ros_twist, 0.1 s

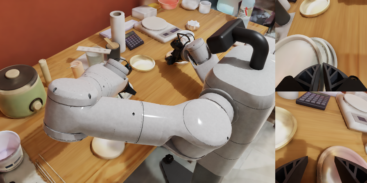R 447 -362 38, 76 -27 -59, -12 -95 27, 45. L 436 6 82, 35 -54 -76, -94 -21 -28, 11. Camera -131 570 810, 47 -55 -69, -75 -66 1

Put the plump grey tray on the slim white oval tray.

right_twist: {linear: {x: 0.000, y: 0.000, z: 0.000}, angular: {x: 0.00, y: 0.00, z: 0.00}}
right_gripper: {position: 0.044}
left_twist: {linear: {x: -0.002, y: -0.006, z: 0.000}, angular: {x: 0.00, y: 0.00, z: 0.00}}
left_gripper: {position: 0.000}
